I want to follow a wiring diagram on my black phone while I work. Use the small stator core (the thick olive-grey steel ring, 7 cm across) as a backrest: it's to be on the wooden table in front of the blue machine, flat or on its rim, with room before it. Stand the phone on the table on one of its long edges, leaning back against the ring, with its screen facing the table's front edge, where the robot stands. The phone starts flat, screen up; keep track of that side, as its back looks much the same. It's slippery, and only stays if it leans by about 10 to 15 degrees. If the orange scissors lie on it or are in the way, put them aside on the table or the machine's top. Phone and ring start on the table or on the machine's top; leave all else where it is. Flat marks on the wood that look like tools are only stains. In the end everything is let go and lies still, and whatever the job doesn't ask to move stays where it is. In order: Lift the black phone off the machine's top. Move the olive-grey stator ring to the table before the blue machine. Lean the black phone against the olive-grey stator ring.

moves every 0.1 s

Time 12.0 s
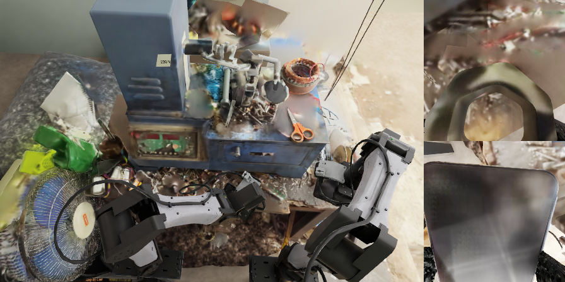C557 R598678313499600501541499591075 L533707322531581549582504442071

L562470530512493486490
L561475532512494487490
L560478533511494487490
L553479532511494487490
L547482531511495487490
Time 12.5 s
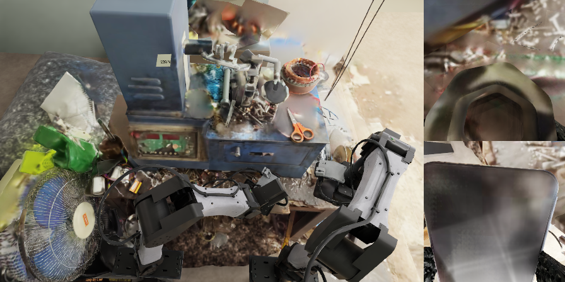C557 R598678314499600501541499591075 L548710327530581550582504443071

L540485528511495487490
L536484527511495487490
L530487524511495488490
L524491521510496489490
L520493518509496490490
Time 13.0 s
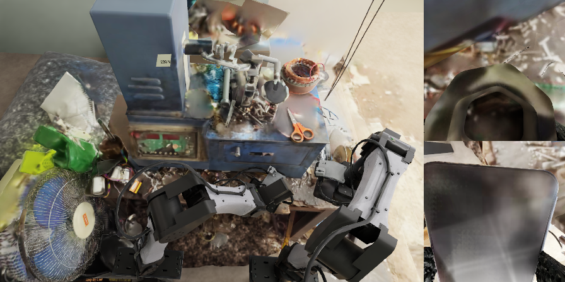C557 R598678314499600501541499591075 L554712330533578553583502445071

L517495517508497491490
L514497515507497493490
L511500514507497494490
L510500513507497495490
L508503513507497495490
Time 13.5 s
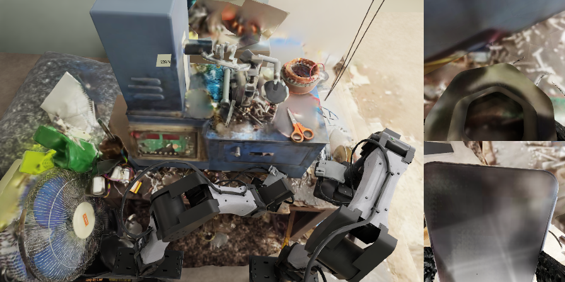C557 R598678314499600501541499591075 L556712331536576555584500445071

L506506512506497496490
L505506511506497497490
L504506511505497498490
L502506510505497499490
L502506510505497499490
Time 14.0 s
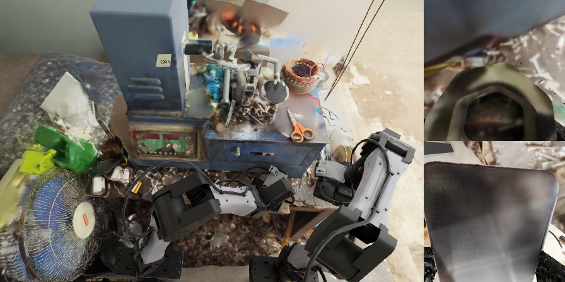C557 R598678314499600501541499591075 L557712332537574555584499445071

L502506510505497499490
L502505510505497499490
L501505508504498499490
L498506506
L497506504
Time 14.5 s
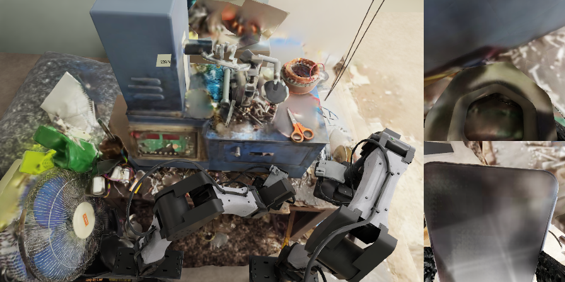C557 R598678314499600501541499591075 L559712334538571559585498447071

L496506503
L496506502
L496506501
L496506500
L496506500
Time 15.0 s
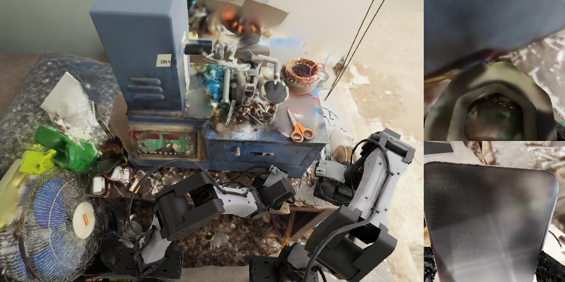C557 R598678314500600501541499591075 L559712334539570560585498447071

L496505500
L496505500500500503490
L496505500500500503490
L496505500500500503490
L496505500499500503490
L496505500499500503522
L496505500499500503522
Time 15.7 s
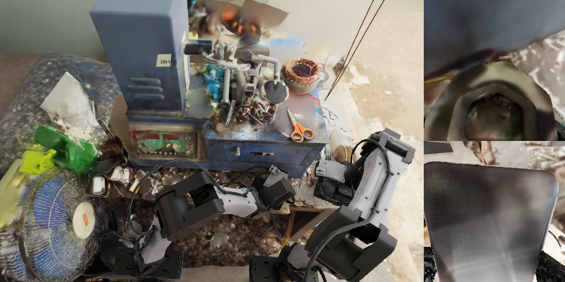C557 R598678314500600501541499591075 L559713334538570560585499447081

L496505499499500503520
L497500498
L497500498
L497500498
L497500498
L495492494
L493482490
L487470485498501500500
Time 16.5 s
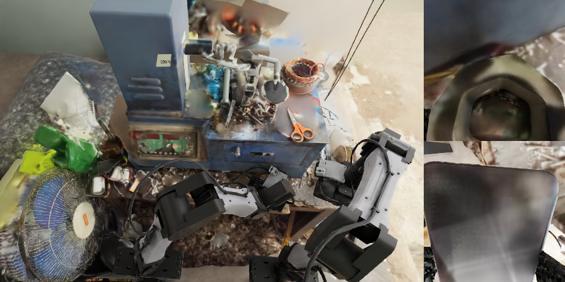C557 R598678314500600501541499591075 L556713334535572560585501448092

L484459481498502498500
L489457483499502495500
R490502501503498501490 L486457484498505489500
R480503502506496502490 L480461483495508485500
R476504501507496502490 L479467483494510484500
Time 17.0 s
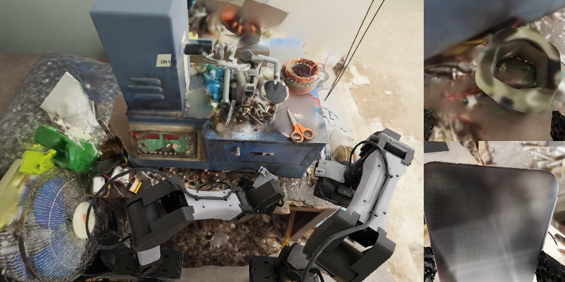C557 R597677314502600505540495592075 L545705327538575554583498445092

R463508502510494505490 L483463487494512481500
R455511506513493507490 L487462488494513479500
R452512508514493507490 L488463486495515478500
R451511510515493508490 L488459488496515477500
R453510511516494508490 L487457489497516477500
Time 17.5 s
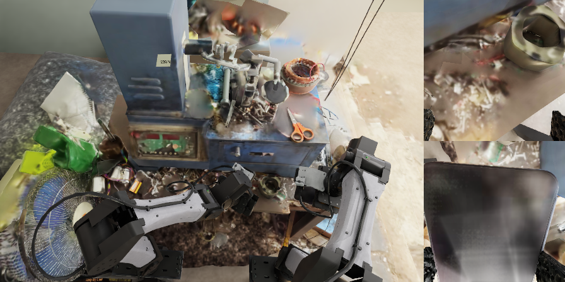C557 R582679313498598519531483594075 L530699323552574543578480440092

R453511512516494508490 L484456490498516477500
R465509511512496507490 L493464490499515482500
R465509511512496507490 L490469489500515485500
R463510512513496508490 L485471490500515487500
R455511512514494508490 L474469493501515487500
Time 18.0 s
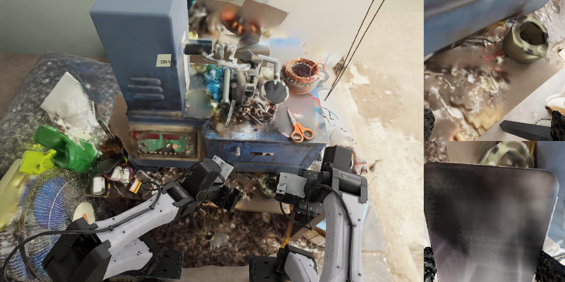C557 R568682314492594532524470592075 L519691324565567536569467436092

R466507511512496508490 L484470492502513488500
R467506513513496508490 L485473489502514490500
R464507514513496508490 L481474487502515491500
R456509514515494507490 L472470492502513490500
R467505513513497506490 L483470492504512490500
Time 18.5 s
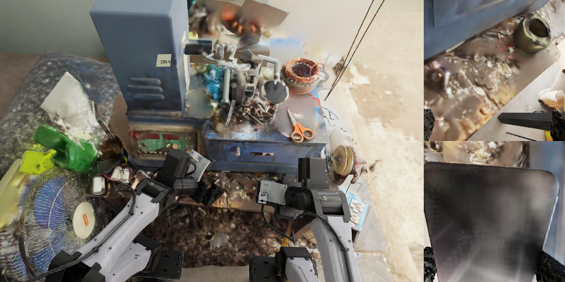C557 R553684315482588543516459590075 L504687324569565531566460436092

R470504515513499506490 L485467489505512491500
R469504518515499505490 L483463488505512492500
R461506518517497505490 L473460491505509492500
R472503516514499505490 L483464491506509493500
R473500519515501505490 L484469485504509494500
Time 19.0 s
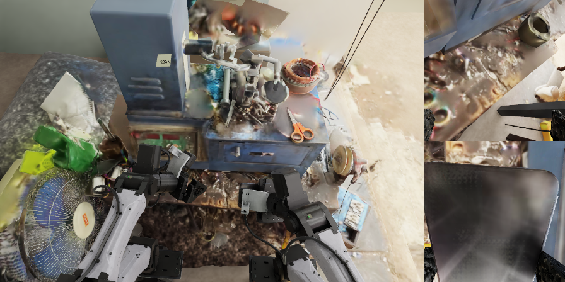C557 R540687315475582551510450586075 L492681323571565528564457437092

R470499522517501506490 L480471482503508495500
R460501520519497506490 L471468486503505496500
R470498519516500506490 L482473487503506496500
R468494522518501507490 L498480487504508495500
R464493523520500508490 L508484488505509494500
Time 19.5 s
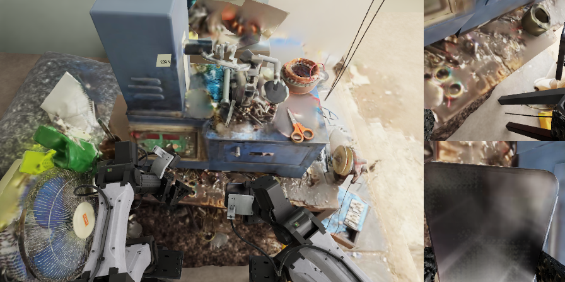C557 R528689316468574560506439579075 L481677320570567526565456438092

R459497521520498508490 L510483494506507494500
R468495519517500508490 L509483498506505494500
R473492520516502508490 L509482500506504494500
R474490519516502508490 L509482501507504494500
R474490516515500508490 L508484502506503495500
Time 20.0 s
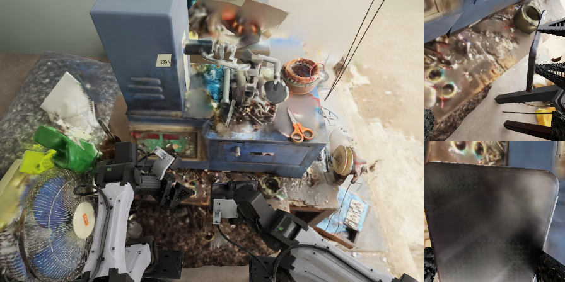C557 R517691318463565566503430571075 L483676319572565525562455435092

R477492514513500508490 L505488501505502496500
R481491514512501508490 L503492501504501497500
R482492512511501508490 L502495501
R483492511510500507490 L501498501
R484493510510500507490
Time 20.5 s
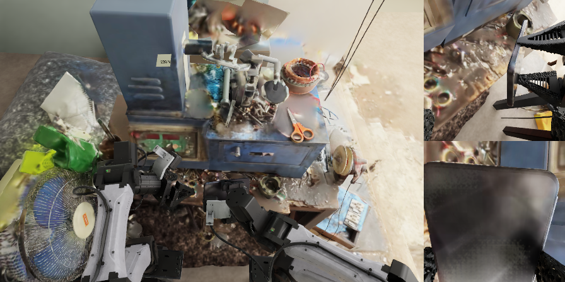C557 R512691320460560570504425566075 L484673318575561526559456433092

R484493510510500506490
R485493508509500506490
R489493508508501506490
R492492507507501506490
R494494507506501505490
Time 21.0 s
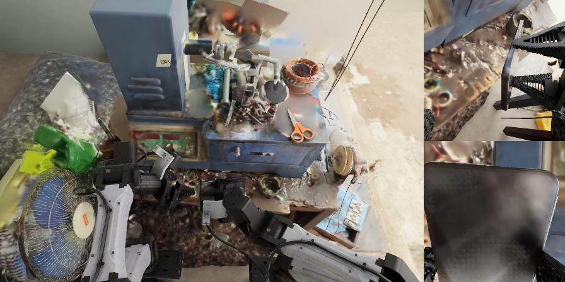C557 R510691321459557571504423564075 L484673318575561526559456433092

R494495506506501505490
R495495506505501505490
R495495505505501504490
R494494505505501504490
R494492505505500505490
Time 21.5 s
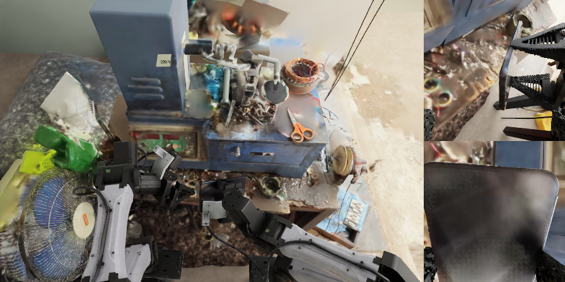C557 R509691321459555572505422562075 L484673318575561526559456433092

R495491505504500505490
R496492504503500504490
R497493503502500503490
R499496502
hold
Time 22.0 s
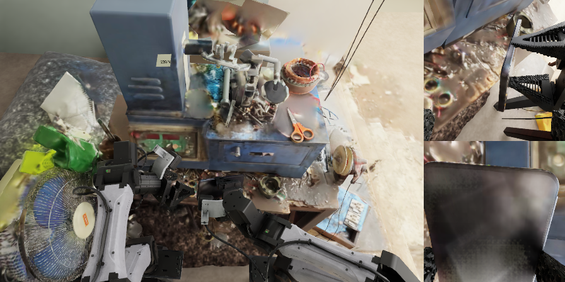C557 R508689322457551574508420560075 L484673319575561526559456433092

hold
hold
hold
L504504501499504499470
L508508503498507497470
L515513505497512494484
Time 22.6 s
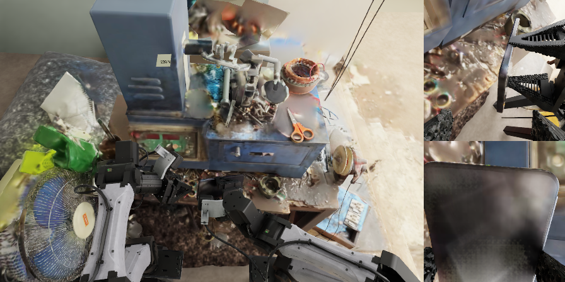C557 R508689322457551574508420560075 L485674319576561523557455431063

L520516508498515490500
L524517507499515490500
L525516505500513490500
L525512503502508492500
L522511503502504494500
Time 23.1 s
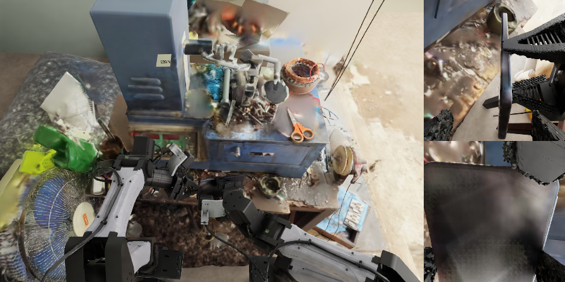C557 R508689322457551574508420560075 L493680321583556509542450424063

L519510503500501496500
L512506504499500496500
L509504504499499497500
L508506502499499497500
L509508499
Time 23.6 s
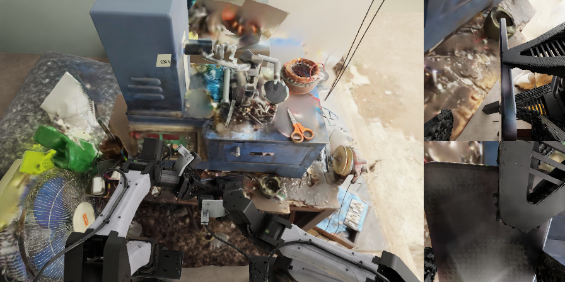C557 R508689322456551574509420560075 L498683322584554509540450423063

L509508499
L509507501
L508507501
L505506501
L502505501
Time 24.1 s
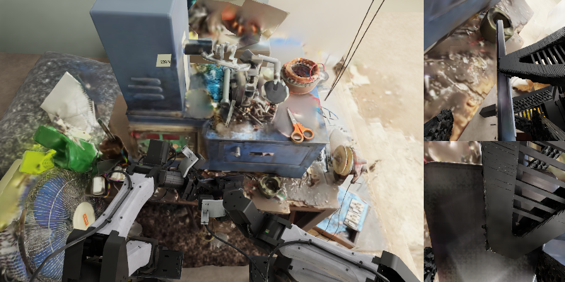C557 R508689322456551574509420560075 L501684323585552508539449423063

L500505500
L500505499
L500505499
L499506499
L499505499
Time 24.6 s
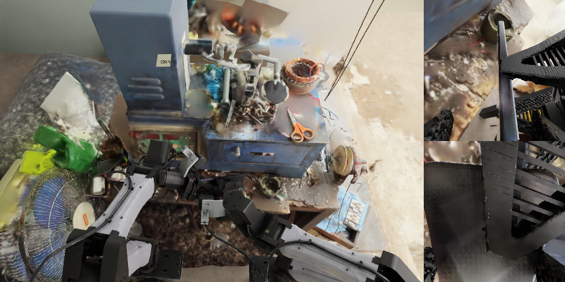C557 R508689322456551574509420560075 L501684323585552509539448424063

L499504499
L499502500
hold
hold
L501500498500499501460
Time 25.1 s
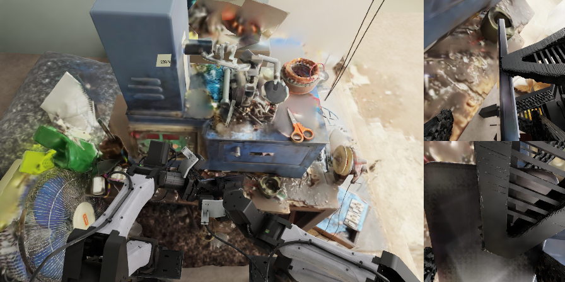C557 R508689322457551574508420560075 L501685322585552509539448424053

L502498496499499501460
L503496494499499501460
L502495494500499500476
L499497498501498501490
R498499499 L499499499501499501492
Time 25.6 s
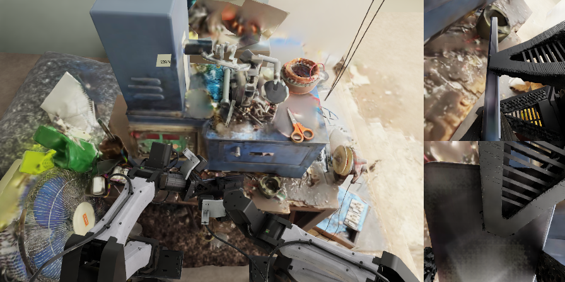C557 R508690322456552574508421560075 L502684320585552508539447425009

L499499500501499501492
L499498500501499500492
L499498500
hold
hold
hold
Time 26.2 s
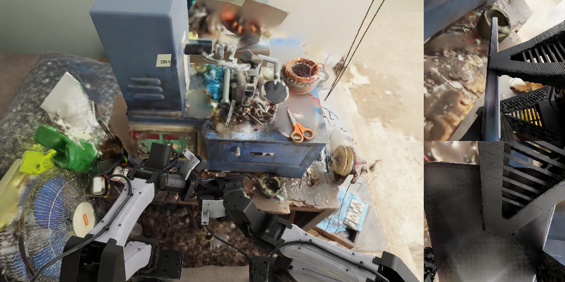C557 R508690322456552573508421560075 L502684320585552508540447425009

hold
hold
hold
hold
R501500501500501499519
R501500501500501499519
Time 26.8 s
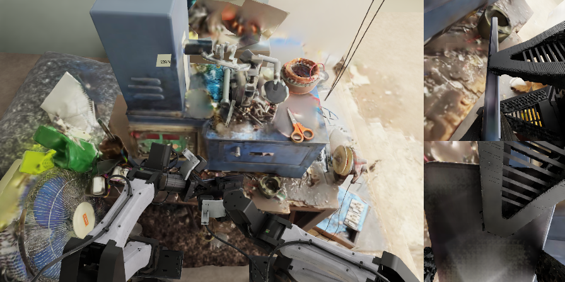C557 R508689322457551574508420560084 L502684320584553509541448425009

R501500501500501500517
L501498499
R498501499 L502497499
R498500499 L502497499
R505499495 L502497499
R512497492 L502497499
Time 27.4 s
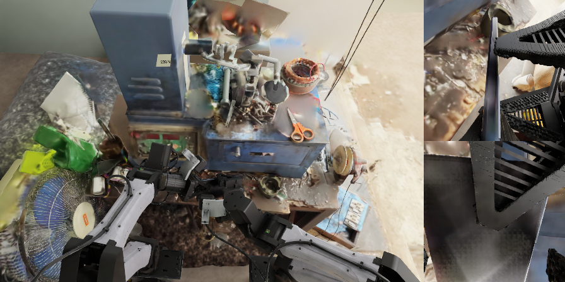C557 R509688323457550575510420559093 L502685321584554510542448425009

R526496488496501500500 L502497499
R538501484491503498500 L502497499
R534511485489503496500 L501498499
R536515486483504496500 L505497499501502498492
R538513486478505497500 L508497499503503498492
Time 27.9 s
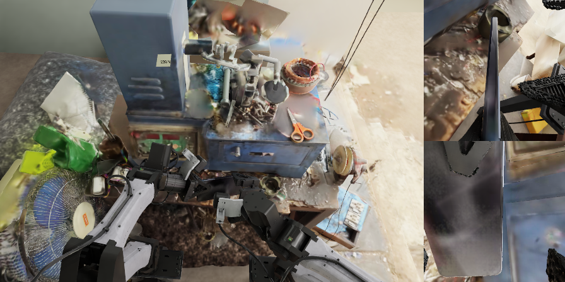C557 R521683321461551577517422560093 L502684320585553509540448425009

R531511489480505498500 L507497500503503498492
R530510484478504500500 L511496500505504497492
R531512481475504501500 L514496500506504496492
R527511483479503501500 L513497500506504496492
R526510481478502502500 L515496500507504496492
